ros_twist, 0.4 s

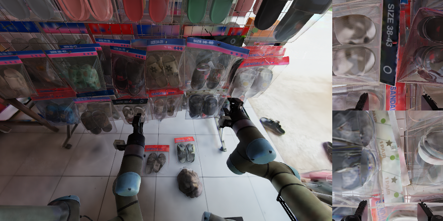R 565 -376 684, 95 -12 -28, 27 -4 96, 62. L 509 94 643, 98 -1 -18, 18 0 98, 65. Camera 167 -13 1150, 61 -5 -79, -5 -100 2

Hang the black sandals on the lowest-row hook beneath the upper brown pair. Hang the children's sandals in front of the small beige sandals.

finished: true
